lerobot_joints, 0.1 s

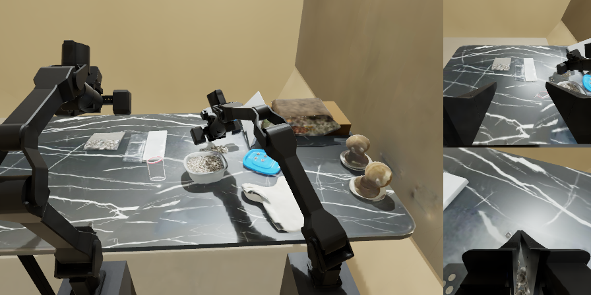R joints 23 147 122 -25 -1 -1, 591 -20 20, 59 27 -77, 41 -91 -1, 0. L joints -1 70 73 -44 -1 0, 350 276 278, 75 1 -66, 0 -100 -1, 86. Camera -415 -13 675, 82 -4 -57, -5 -100 0
{"right_j1.pos": 22.8, "right_j2.pos": 147.3, "right_j3.pos": 122.2, "right_j4.pos": -24.7, "right_j5.pos": -0.7, "right_j6.pos": -0.6, "right_grip.pos": 0, "left_j1.pos": -0.5, "left_j2.pos": 69.7, "left_j3.pos": 73.0, "left_j4.pos": -44.4, "left_j5.pos": -0.6, "left_j6.pos": 0.3, "left_grip.pos": 100}

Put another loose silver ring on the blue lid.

{"right_j1.pos": 22.6, "right_j2.pos": 147.2, "right_j3.pos": 122.8, "right_j4.pos": -26.0, "right_j5.pos": -0.7, "right_j6.pos": -0.4, "right_grip.pos": 0, "left_j1.pos": -0.5, "left_j2.pos": 69.7, "left_j3.pos": 73.0, "left_j4.pos": -44.4, "left_j5.pos": -0.6, "left_j6.pos": 0.3, "left_grip.pos": 100}
